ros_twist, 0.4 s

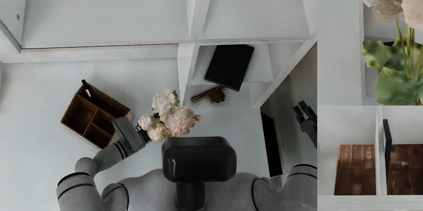R 256 -361 269, 93 37 0, 0 1 100, 38. L 264 4 195, 51 -83 -22, -85 -53 0, 48. Camera -54 71 1219, 33 -1 -94, -4 -100 0

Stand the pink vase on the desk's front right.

right_twist: {linear: {x: 0.000, y: 0.000, z: 0.000}, angular: {x: 0.00, y: 0.00, z: 0.00}}
right_gripper: {position: 0.038}
left_twist: {linear: {x: -0.066, y: -0.211, z: -0.104}, angular: {x: 0.00, y: -0.01, z: -0.46}}
left_gripper: {position: 0.005}
